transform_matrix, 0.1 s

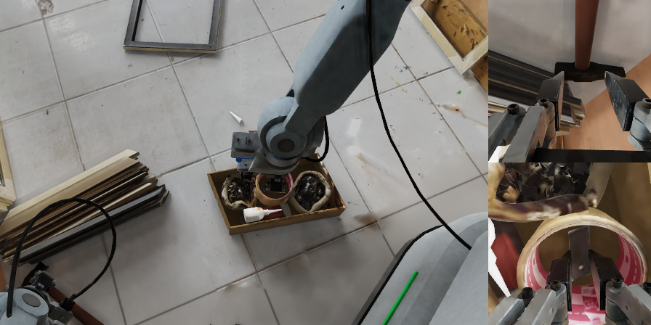R 341 -116 22, -1 0 -100, 56 -83 -1, 17. L 582 365 59, 44 3 -90, -8 100 0, 36. Camera 219 147 864, 23 -30 -93, -78 -62 0
right matrix: 0.828 0.561 -0.010 0.341 0.561 -0.828 0.004 -0.116 -0.006 -0.009 -1.000 0.022; gripper: 0.017
left matrix: -0.893 -0.081 0.442 0.582 -0.074 0.997 0.033 0.365 -0.444 -0.004 -0.896 0.059; gripper: 0.036

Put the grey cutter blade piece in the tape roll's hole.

right matrix: 0.827 0.563 -0.007 0.342 0.563 -0.827 0.006 -0.114 -0.002 -0.009 -1.000 0.022; gripper: 0.000
